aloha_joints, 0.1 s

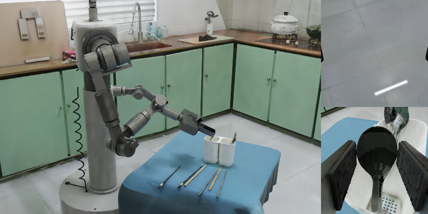R joints 104 -85 -113 -104 -35 67 50, 522 -326 156, 85 -32 -43, -38 -92 -7, 35. L joints -81 -89 104 -96 19 41 -21, 565 427 -18, 75 2 -66, -1 -100 -4, 94. Torso joints 86. Base. Camera -251 -1910 930, 28 90 -34, 95 -30 0
[-1.419, -1.552, 1.812, -1.677, 0.325, 0.716, -0.365, 1.00, 1.818, -1.487, -1.970, -1.812, -0.602, 1.175, 0.871, 0.37, 0.086, 0.000, 0.000, 0.000]

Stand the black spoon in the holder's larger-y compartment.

[-1.419, -1.552, 1.812, -1.677, 0.325, 0.716, -0.365, 1.00, 1.811, -1.485, -1.975, -1.798, -0.611, 1.162, 0.888, 0.50, 0.086, 0.000, 0.000, 0.000]
